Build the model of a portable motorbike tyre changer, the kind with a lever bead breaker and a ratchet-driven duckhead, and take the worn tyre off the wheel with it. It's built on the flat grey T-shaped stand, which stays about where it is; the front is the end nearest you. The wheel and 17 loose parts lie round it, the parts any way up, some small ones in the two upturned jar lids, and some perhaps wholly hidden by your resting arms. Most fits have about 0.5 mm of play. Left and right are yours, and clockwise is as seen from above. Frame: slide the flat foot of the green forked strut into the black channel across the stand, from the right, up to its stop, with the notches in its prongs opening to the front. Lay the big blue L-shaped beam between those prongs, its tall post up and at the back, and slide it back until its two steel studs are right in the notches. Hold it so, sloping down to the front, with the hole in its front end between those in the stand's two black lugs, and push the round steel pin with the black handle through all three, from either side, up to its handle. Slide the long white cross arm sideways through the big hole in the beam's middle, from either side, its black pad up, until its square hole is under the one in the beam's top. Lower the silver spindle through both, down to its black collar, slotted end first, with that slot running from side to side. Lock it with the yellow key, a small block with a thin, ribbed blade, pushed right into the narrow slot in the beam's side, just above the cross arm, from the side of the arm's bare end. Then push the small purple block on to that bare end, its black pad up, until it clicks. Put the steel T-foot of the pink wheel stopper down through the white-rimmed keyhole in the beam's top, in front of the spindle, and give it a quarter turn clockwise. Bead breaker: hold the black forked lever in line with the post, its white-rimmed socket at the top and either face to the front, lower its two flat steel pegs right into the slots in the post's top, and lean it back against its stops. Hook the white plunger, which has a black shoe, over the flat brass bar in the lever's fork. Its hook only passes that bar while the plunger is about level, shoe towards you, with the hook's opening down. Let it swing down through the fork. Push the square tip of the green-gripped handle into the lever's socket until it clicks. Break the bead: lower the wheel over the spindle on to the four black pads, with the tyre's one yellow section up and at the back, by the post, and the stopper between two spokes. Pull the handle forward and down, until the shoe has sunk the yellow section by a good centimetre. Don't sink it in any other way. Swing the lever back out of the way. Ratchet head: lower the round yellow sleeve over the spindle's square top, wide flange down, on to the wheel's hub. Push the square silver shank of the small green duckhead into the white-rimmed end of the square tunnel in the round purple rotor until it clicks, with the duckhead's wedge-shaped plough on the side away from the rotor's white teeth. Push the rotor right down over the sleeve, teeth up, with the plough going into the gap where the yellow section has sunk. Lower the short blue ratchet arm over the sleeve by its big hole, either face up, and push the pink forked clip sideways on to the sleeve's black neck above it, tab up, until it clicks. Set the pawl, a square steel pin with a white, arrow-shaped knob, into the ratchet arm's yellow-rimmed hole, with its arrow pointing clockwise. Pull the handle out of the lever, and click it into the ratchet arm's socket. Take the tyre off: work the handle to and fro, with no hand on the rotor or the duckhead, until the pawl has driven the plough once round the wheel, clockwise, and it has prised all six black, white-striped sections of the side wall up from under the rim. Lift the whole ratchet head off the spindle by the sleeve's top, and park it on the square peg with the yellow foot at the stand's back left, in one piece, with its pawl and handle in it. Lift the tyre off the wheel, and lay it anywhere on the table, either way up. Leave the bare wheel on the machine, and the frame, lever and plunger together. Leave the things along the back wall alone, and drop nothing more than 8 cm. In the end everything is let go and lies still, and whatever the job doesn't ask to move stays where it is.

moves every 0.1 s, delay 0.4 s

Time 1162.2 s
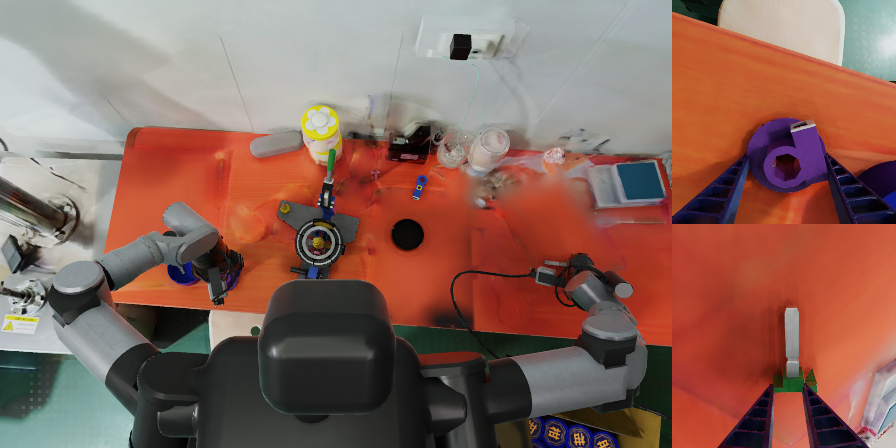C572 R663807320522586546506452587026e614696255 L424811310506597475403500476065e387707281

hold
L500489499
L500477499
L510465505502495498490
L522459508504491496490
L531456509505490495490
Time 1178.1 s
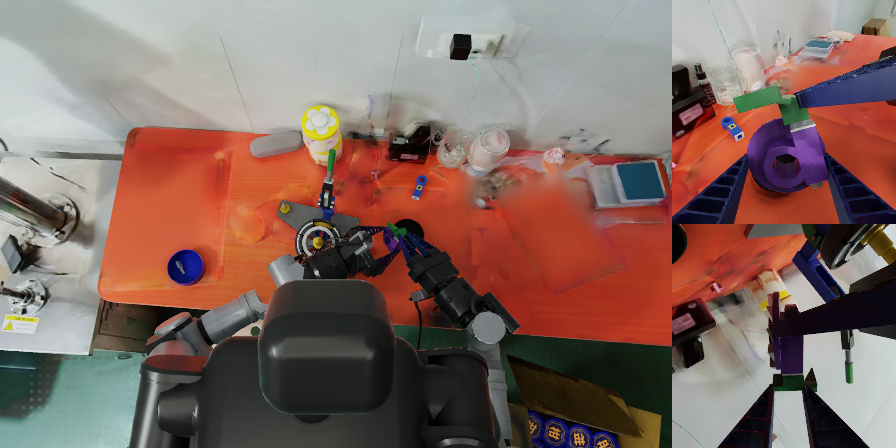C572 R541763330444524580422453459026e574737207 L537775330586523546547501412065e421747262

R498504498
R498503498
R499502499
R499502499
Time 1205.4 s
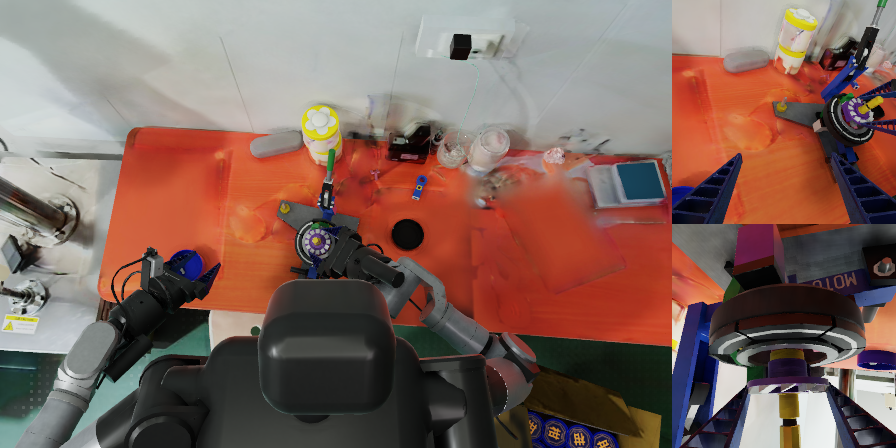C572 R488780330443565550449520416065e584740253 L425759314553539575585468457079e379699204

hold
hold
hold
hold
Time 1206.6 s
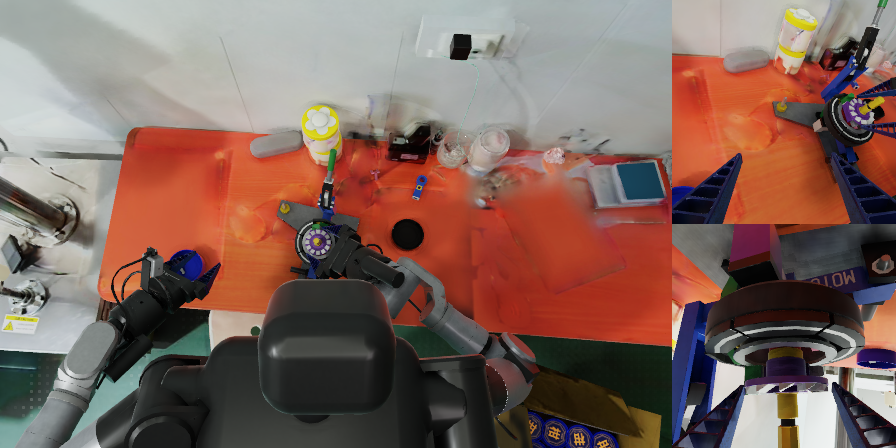C572 R488780330442565550449520416076e584741253 L425759314553539575585468457079e379699204

hold
hold
hold
hold
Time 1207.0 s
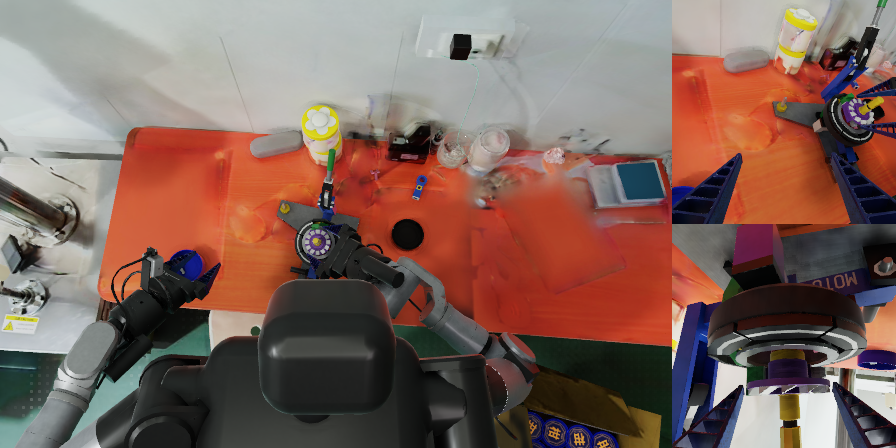C572 R488780330443565550449520416077e584740252 L425759314553539575585468457079e379699204

R509490493
R517480485
R526474493
R530471504
R536469518
R536468526
R522480519e513483507
R508493508e501499500
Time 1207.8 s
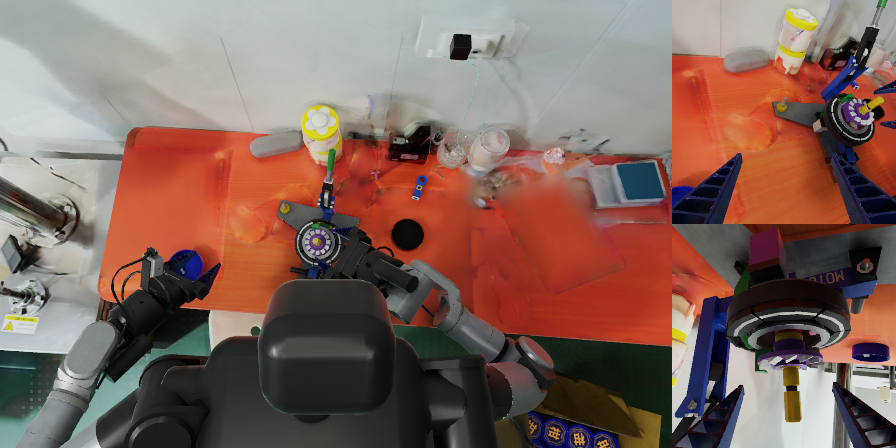C572 R495772327442565549450519416077e591735251 L425759314553539575585468457079e379699204

hold
hold
hold
hold
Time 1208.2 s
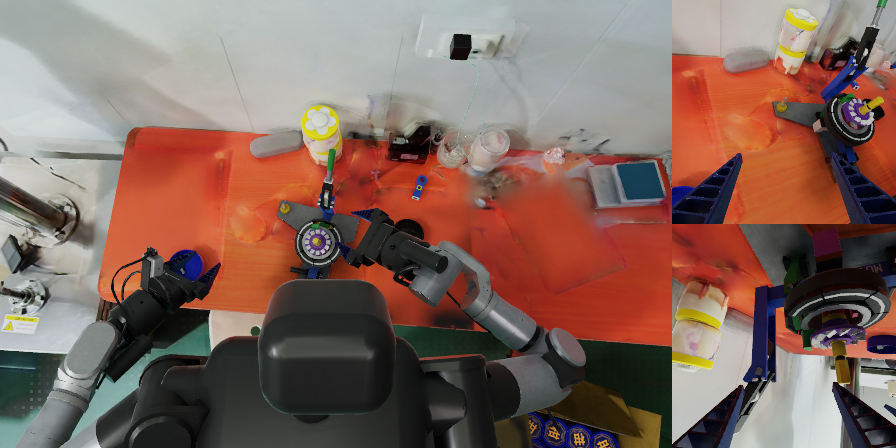C572 R506763334443565550450521416077e600726255 L425759314553539575585468457079e379699204

R503501505500501500500e499501501
R511504518499506499500e496503504
R523507535498512498500e492506509
R534508550498517497500e488509514
R545510560497523498500e484511518
R553512563495527499500e480511521
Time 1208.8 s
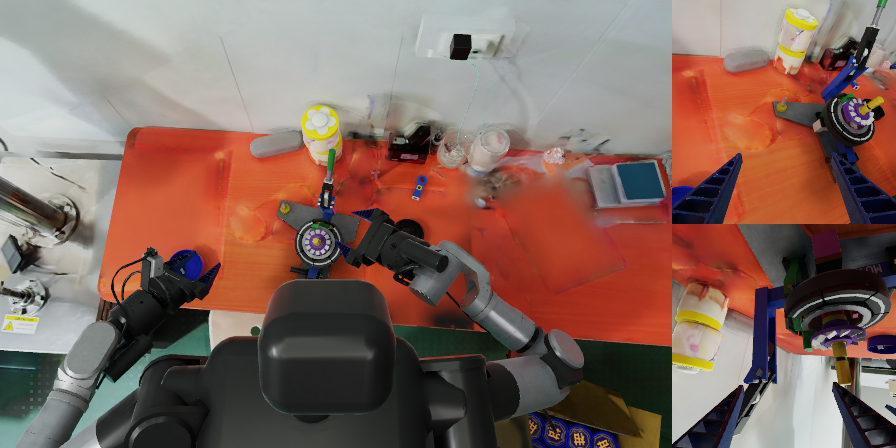C572 R507764335444565551448520417077e599727255 L425759314553539575585468457079e379699204

R558515561492530500500e477511524
R560517555490533502500e473510527
R559521545489534503500e471509527
R554526533487533504500e470506527
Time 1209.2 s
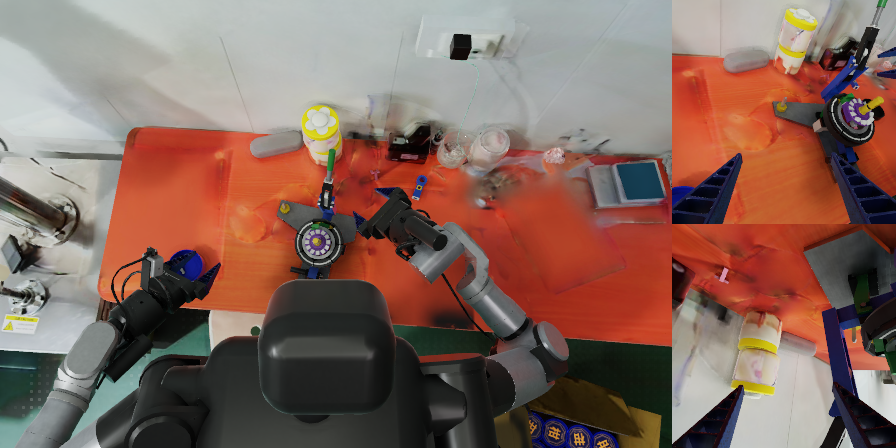C572 R522768356461569561428518433077e593730260 L425759314553539575585468457079e379699204

R545530520485532506500e469504527
R534531508485531506500e468502525
R523533497484528506500e469500523
R513532489484524505500e472498521
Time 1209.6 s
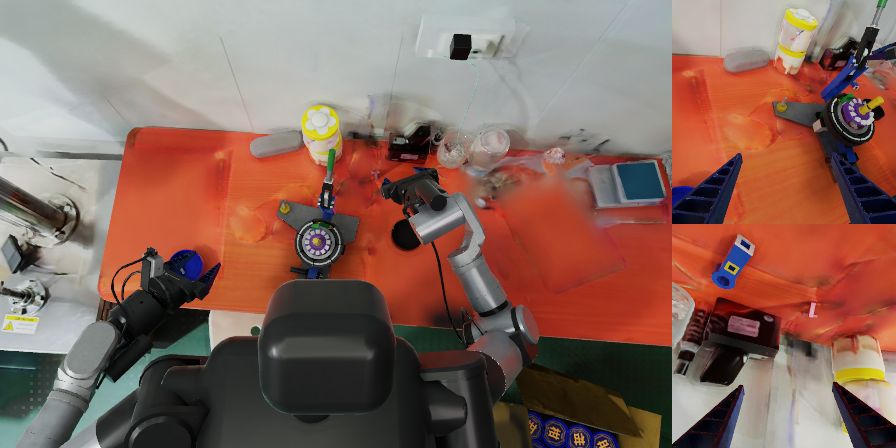C572 R546777376489578561404508472077e582735270 L425759314553539575585468457079e379699204

R506528485485521504500e475496517
R499522485488516503500e479496514
R497515487491511502500e484497510
R498509492494506501500e491498506
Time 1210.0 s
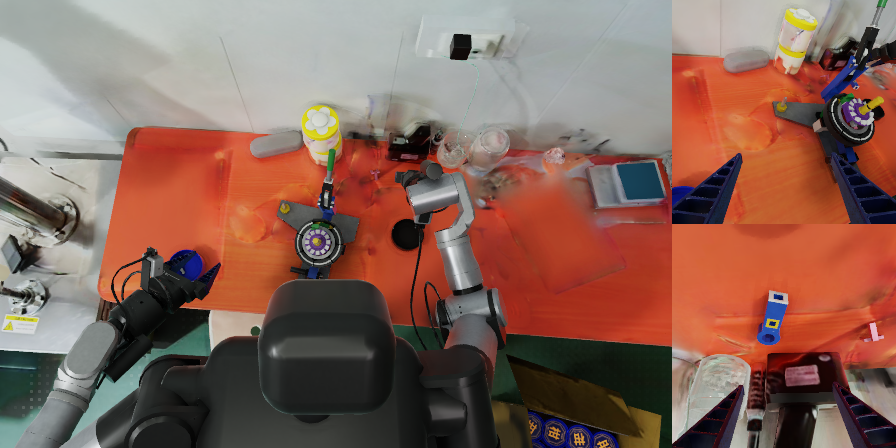C572 R559790378506590542401499514077e569736280 L425759314553539575585468457079e379699204

R499503498498503501500e496498503
hold
hold
hold
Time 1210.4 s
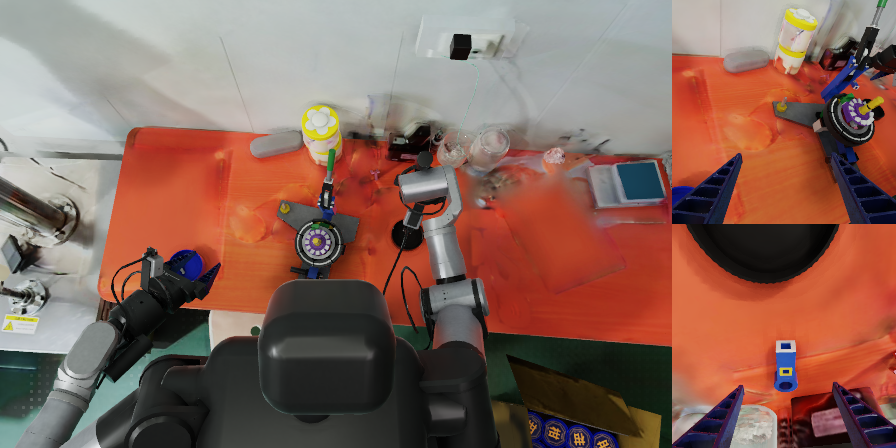C572 R559799372509596526406500535077e562735285 L425759314553539575585468457079e379699204

hold
R500504500506500497465
R501508501511500495465
R498510497508499497478
R499508498508499497500
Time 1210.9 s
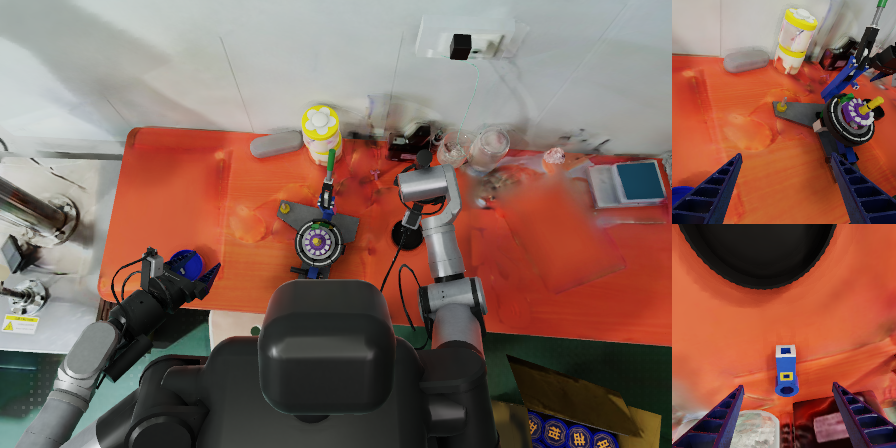C572 R559799372509597525407500536077e561735284 L425759314553539575585468457079e379699204

R500508500510500496500
R498511497508500496500e508509481
R499508499505499498500e510502491
R501506501502498498500
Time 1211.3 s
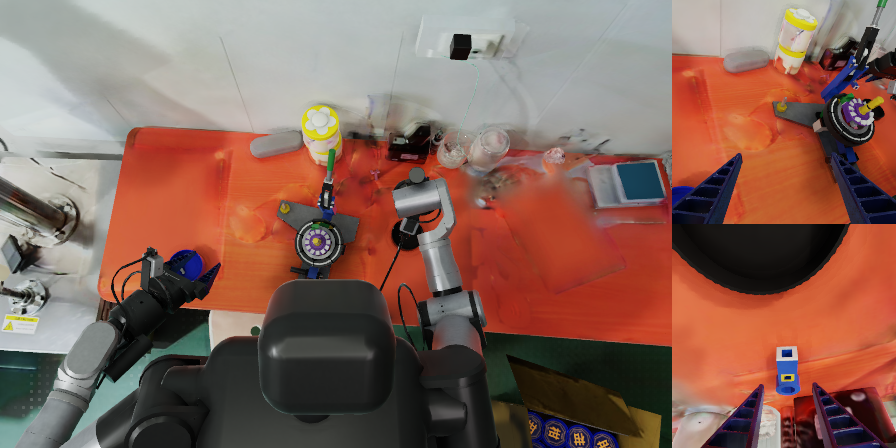C572 R560801372514592536407500537043e561739278 L425759314553539575585468457079e379699204

R502506501
R501506501501500499500
R500505502
R499506501
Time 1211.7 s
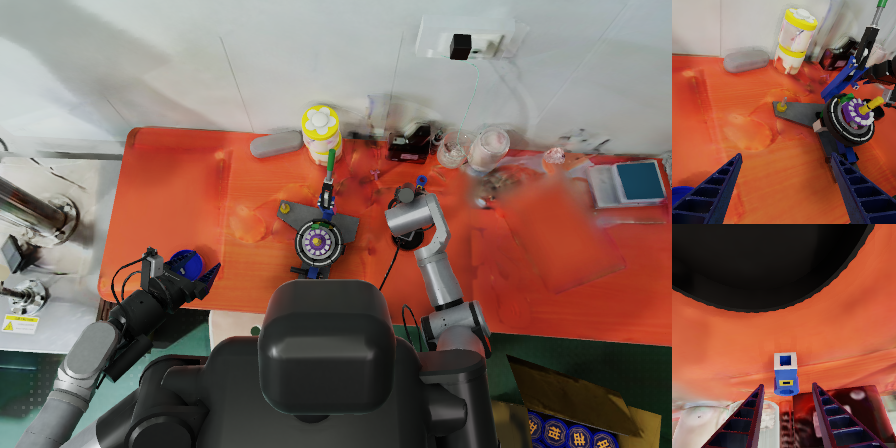C572 R559804372517587546407500536043e563742273 L425759314553539575585468457079e379699204

R501505501
R500504502
R500504503
R500504502
